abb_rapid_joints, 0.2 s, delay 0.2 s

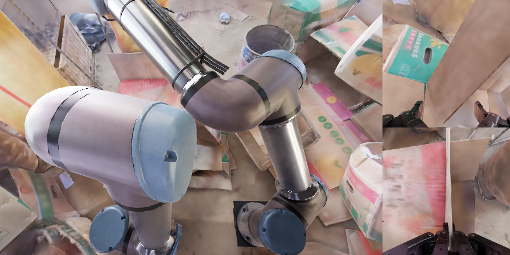R joints -48 -135 -31 -113 94 133, 625 153 478, -17 -6 -98, 98 -2 -17, 5. L joints -105 -116 -152 22 128 -283, 368 185 201, 46 51 -73, 85 -2 53, 88. Camera 75 0 941, 43 2 -90, 2 -100 -2
T_ROB_R: MoveAbsJ [-48.4,-134.8,-31.4,-113.0,94.2,132.8], vmax, fine, tool0;
T_ROB_R: g_MoveTo 5.4;
T_ROB_L: MoveAbsJ [-104.6,-115.6,-152.5,22.1,128.1,-283.4], vmax, fine, tool0;
T_ROB_L: g_MoveTo 87.6;

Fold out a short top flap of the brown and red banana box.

T_ROB_R: g_MoveTo 0.0;
T_ROB_L: MoveAbsJ [-97.7,-116.9,-154.8,30.6,124.9,-275.5], vmax, fine, tool0;
T_ROB_L: g_MoveTo 87.5;
